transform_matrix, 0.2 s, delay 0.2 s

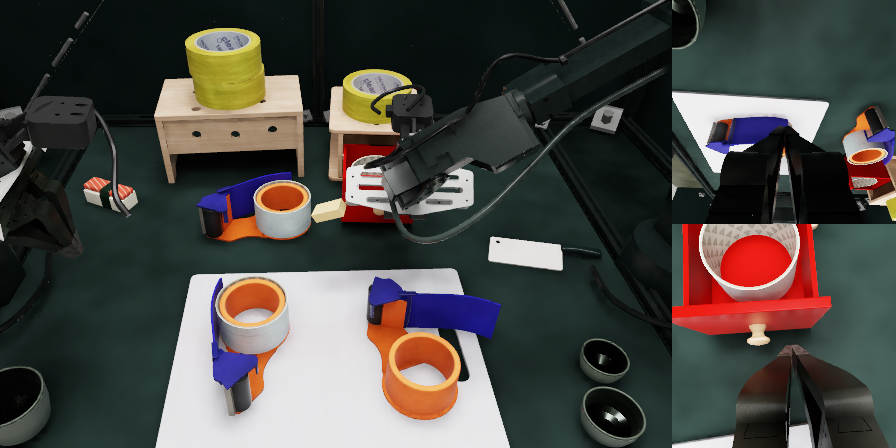R 78 -100 61, 64 -6 -77, -8 -100 0, 0. L -79 266 141, 6 -44 -90, 99 11 1, 0. Camera -502 23 510, 77 -5 -63, -5 -100 2
right matrix: 0.764 -0.082 0.640 0.078 -0.060 -0.997 -0.056 -0.100 0.643 0.005 -0.766 0.061; gripper: 0.000
left matrix: -0.093 0.994 0.057 -0.079 0.890 0.109 -0.442 0.266 -0.445 0.010 -0.895 0.141; gripper: 0.000

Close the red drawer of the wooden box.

right matrix: 0.764 -0.080 0.640 0.087 -0.061 -0.997 -0.051 -0.102 0.642 0.000 -0.767 0.058
left matrix: -0.095 0.994 0.058 -0.079 0.890 0.111 -0.442 0.266 -0.446 0.010 -0.895 0.141
